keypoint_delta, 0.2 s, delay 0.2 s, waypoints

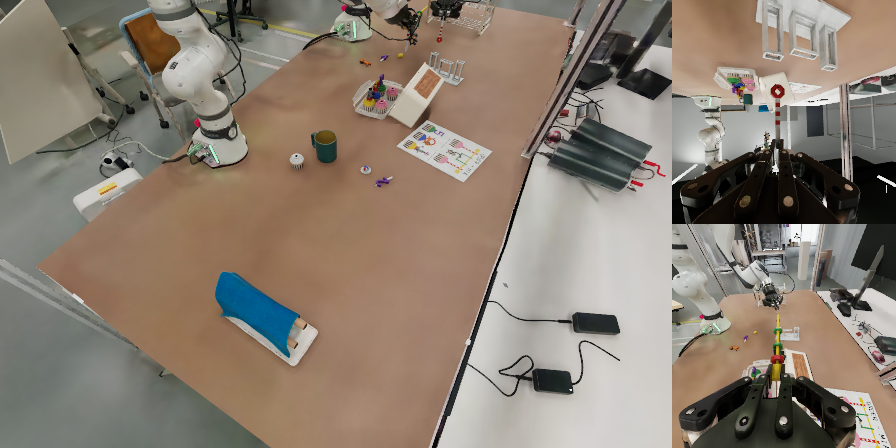R 210 492 1132, 45 63 63, 82 0 -58, 17. L 425 619 1496, -27 17 -95, 96 -3 -28, 7. Camera 858, -2 81 59, 100 3 0

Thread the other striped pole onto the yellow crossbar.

R501499501512502489485502508 L496476482465482507485496507
